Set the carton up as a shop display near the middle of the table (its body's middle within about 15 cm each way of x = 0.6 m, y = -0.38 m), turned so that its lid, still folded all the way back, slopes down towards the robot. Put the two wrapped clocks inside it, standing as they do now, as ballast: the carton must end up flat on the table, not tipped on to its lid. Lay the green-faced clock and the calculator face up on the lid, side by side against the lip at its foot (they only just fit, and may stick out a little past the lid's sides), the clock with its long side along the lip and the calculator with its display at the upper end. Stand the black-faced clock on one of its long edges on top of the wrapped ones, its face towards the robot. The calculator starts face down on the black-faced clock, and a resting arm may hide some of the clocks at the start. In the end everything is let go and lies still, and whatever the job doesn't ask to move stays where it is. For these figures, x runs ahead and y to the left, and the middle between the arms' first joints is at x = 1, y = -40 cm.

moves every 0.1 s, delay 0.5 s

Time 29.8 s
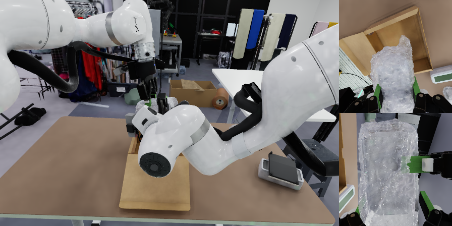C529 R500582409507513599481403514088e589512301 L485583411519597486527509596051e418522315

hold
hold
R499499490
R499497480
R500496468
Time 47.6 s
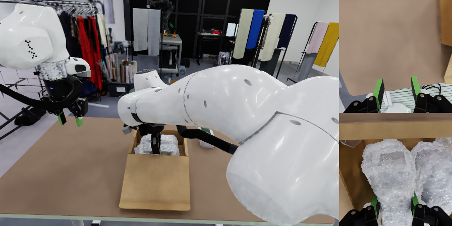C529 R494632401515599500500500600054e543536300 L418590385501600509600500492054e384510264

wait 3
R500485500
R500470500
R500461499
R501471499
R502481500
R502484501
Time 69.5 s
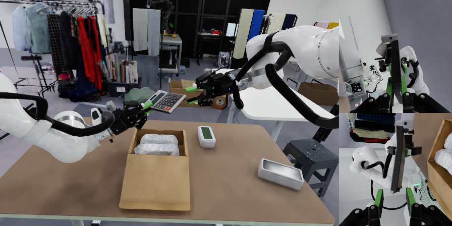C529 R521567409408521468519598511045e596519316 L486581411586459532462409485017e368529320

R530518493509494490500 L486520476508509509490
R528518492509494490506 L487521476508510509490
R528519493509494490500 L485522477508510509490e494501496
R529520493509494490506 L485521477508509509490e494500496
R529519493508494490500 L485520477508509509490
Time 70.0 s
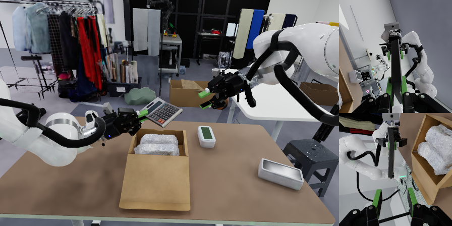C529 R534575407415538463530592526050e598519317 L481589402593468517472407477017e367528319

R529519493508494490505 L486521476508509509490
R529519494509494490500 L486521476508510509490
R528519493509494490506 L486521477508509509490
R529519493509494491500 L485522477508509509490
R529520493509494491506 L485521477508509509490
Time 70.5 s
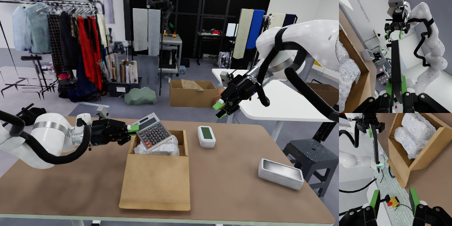C529 R547584403427557462541581542057e599517314 L474599391598481499482407468017e367527316

R529520493509494490500 L485520477508509509490e500496494
R528519493509494490505 L487517481507508507490e499497494
R528518493510494490500 L489515484506506506490
R529519493510494490506 L495508491503503503490
R529520492509494490500 L498503496
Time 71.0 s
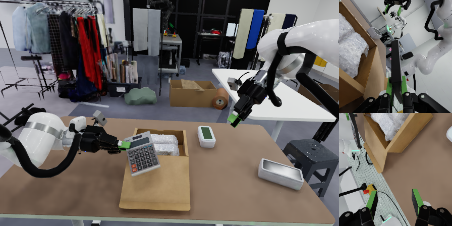C529 R562594400443574465548565559065e600514308 L467610380598499481490411456017e368525314

R528520493509495490506
R529520494509495490500
R529518493509494490505
R529518493509494490500
R529519494510494490506
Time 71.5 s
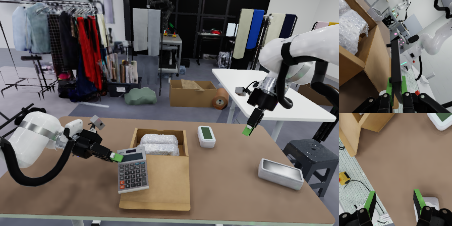C529 R578603397462588473550545574072e600510300 L463616372595510472494415448017e369523312

R527518494509494491500
R517511495506497495500
R514508497504498496500
R515508498505497495500
R515510497505497495500
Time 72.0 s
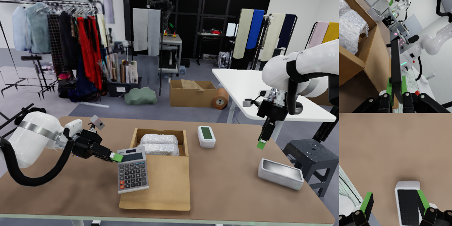C529 R593613393482597484548523585079e601508291 L462616372595510472494415448017e369523312

R512508496504497496500
R507504499502499498500
R506503500502499498504
R506503499502499498500
R507504498502499498500
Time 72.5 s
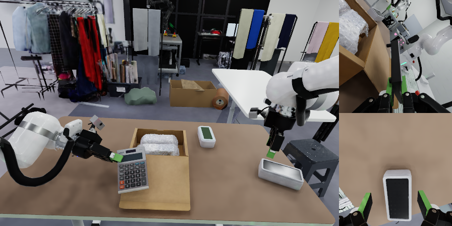C529 R602619391493600493544509590083e601507285 L462616372595510472494415448017e369523312

R506504498502499498500
R507503500503499498500
R507503499503499498500
R504502499
hold
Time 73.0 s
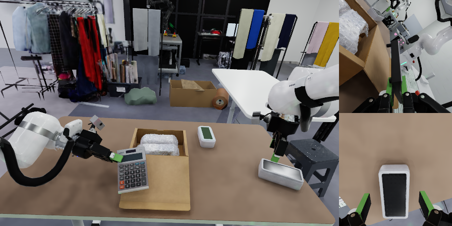C529 R607622390498600497541504591087e602506283 L462616372595510472494415448017e369523312

hold
hold
L500508500
L499516500501499499490
L499522501501498499490
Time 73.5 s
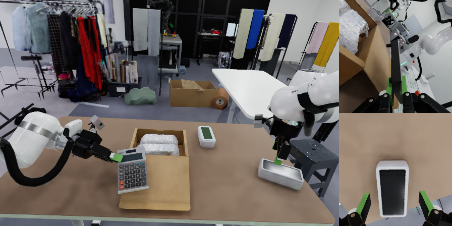C529 R609623390500600500539500592087e602506281 L462616372595510472494415448017e369523312

L498522501501498499490
L500516500
L501511500
L501505501500500500536e492506503
L500502502500499500536e493504501
L500500501500499500535
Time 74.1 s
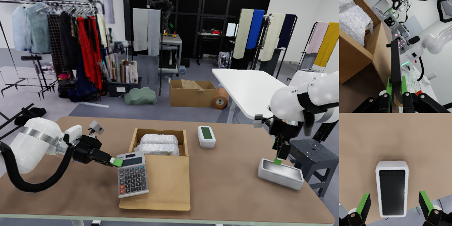C529 R609623390500600500539500592087e602506281 L462624372596510474494416447017e365527315

L500500500500500500525
L501500500500500500514
hold
hold
hold
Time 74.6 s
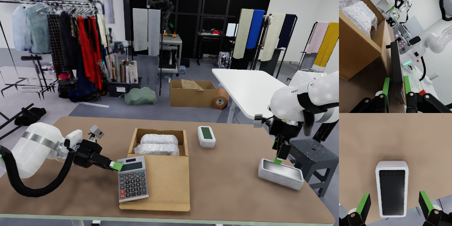C529 R609623390500600500540500592087e602506281 L462627372596509474494416446033e362530317

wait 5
L492500499
L485500499
L479498493
L480496487
L491494480
L499494478
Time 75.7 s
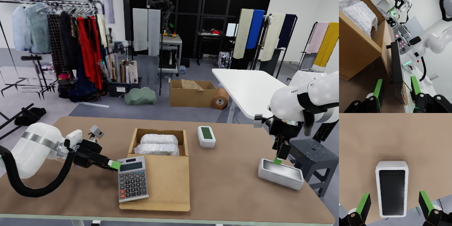C529 R609623390500600500540500592087e602506281 L462627373596509475494416446053e362530317

L507496483
L510498488
L512499494
L512501497e499501500
L511501499e497502501
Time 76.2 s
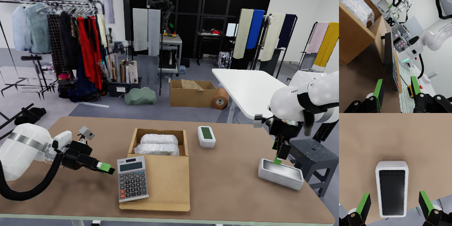C529 R609623390500600500540500592087e602506281 L454625367596509474494416447053e362527312

L510500499
L508501498
L508501499
L505501500
L502500500
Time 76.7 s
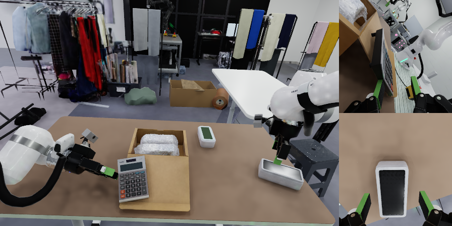C529 R609623390500600500540500592087e602506281 L460624363596509474494416446053e365524310

L493496501
L486493502
L479482502
L478474502
L482462502500501501508
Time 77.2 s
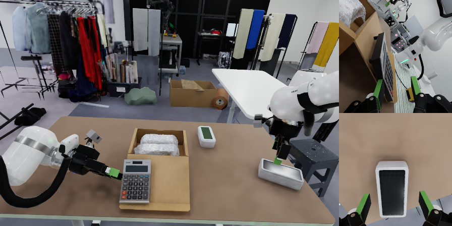C529 R609623390500600500540500592087e602506281 L463625362596509474494416447053e365524311

L486454503500500501508e537476470
L489450503500500501512e554476471
L488451503499500500506
L490458502499500500508
L494465502
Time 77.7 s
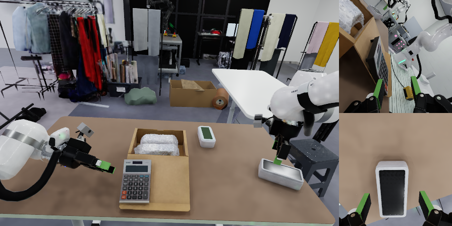C529 R609623390500600500540500592087e602506281 L455617364596509475494416446054e370520305

L499482500e536502497
L496492500e492498496
L496500499
hold
L503500499
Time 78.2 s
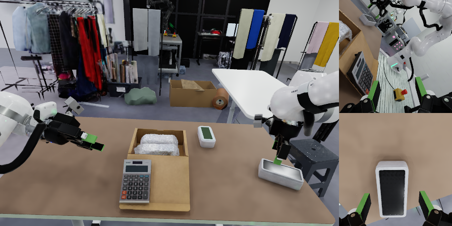C529 R609623390500600500540500592087e602506281 L449594366596510474494415447069e400511295

hold
hold
hold
hold
hold
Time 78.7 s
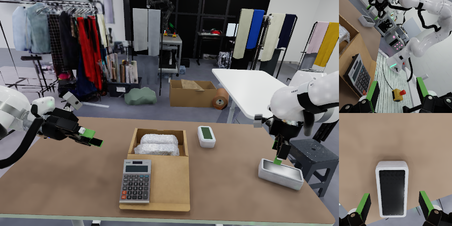C529 R609623390500600500540500592087e602506281 L448591366596510474494415447071e408511294

R499508499
R498516498500502500500
R498526497
R498528497
R498526498
R499524500
R500519500
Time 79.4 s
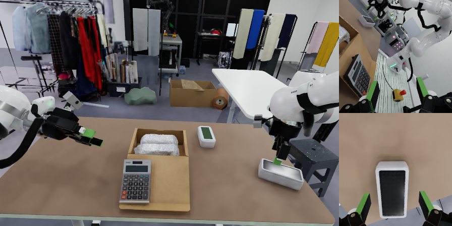C529 R608626390500600500540500591087e602507283 L448590366596510474494416447071e409512294

R500515500
R500507499500501500460
R500501500500501500460
R500499500500500500460
R500499499500500500460
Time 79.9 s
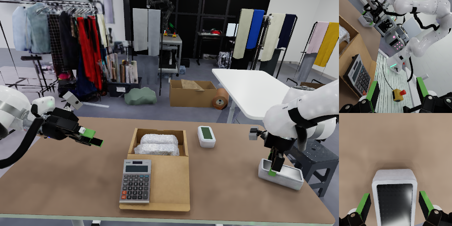C529 R608638389500600500541500591087e601507289 L448590366596510475494416447071e409512294

R500499499500500500460
R500499499500500500460
hold
hold
hold
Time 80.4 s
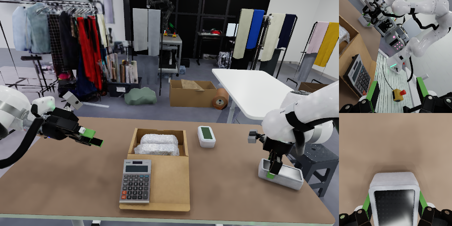C529 R608641389500600500542500591074e601508291 L448590366596510475494416447071e409512294

hold
R500488500
R500475500
R500461500
R501457500
R501463500
R501469500
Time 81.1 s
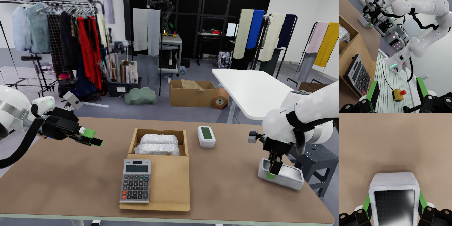C529 R608640389500600500542500591074e601508289 L448590366596510474494416447071e409512294

R501485500
R501496501
R501502501
R501501502
hold
